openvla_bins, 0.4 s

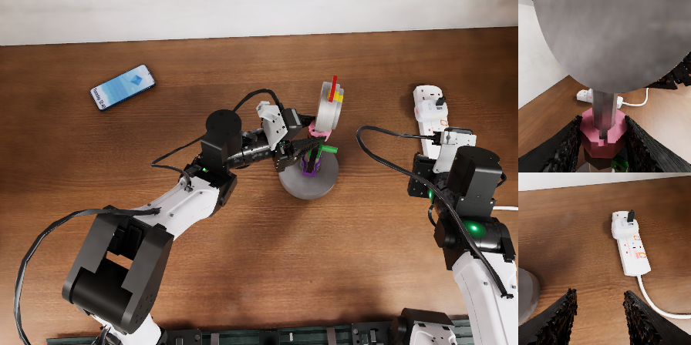R 324 -23 784, 11 -48 87, 99 12 -6, 41. L 104 -77 757, 95 -26 15, 30 89 -35, 40. Camera 906, -1 -35 -94

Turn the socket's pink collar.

128 128 128 128 128 128 111 128 128 128 129 128 127 94
